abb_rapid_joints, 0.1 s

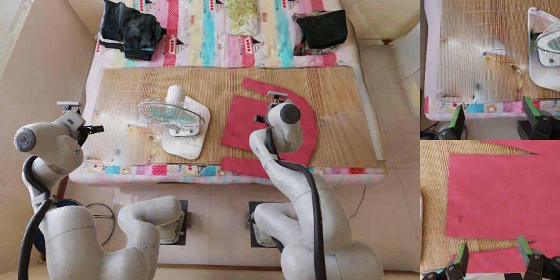R joints 1 -34 5 -154 1 142 12, 444 -238 316, 37 -1 -93, -8 -100 -2, 75. L joints 13 -44 27 -143 6 128 30, 346 562 424, 47 6 -88, 11 -99 -1, 88. Camera 3 3 1244, 34 4 -94, 2 -100 -3
T_ROB_R: MoveAbsJ [0.8,-33.6,5.3,-154.2,0.9,142.2,11.5], vmax, fine, tool0;
T_ROB_R: g_MoveTo 75.0;
T_ROB_L: MoveAbsJ [13.2,-44.1,27.3,-143.1,5.9,127.8,30.5], vmax, fine, tool0;
T_ROB_L: g_MoveTo 87.6;

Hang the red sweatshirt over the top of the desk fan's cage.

T_ROB_R: MoveAbsJ [0.8,-26.0,8.1,-150.8,1.0,144.3,14.8], vmax, fine, tool0;
T_ROB_R: g_MoveTo 74.5;
T_ROB_L: MoveAbsJ [13.6,-42.2,28.0,-141.0,6.4,127.4,30.5], vmax, fine, tool0;
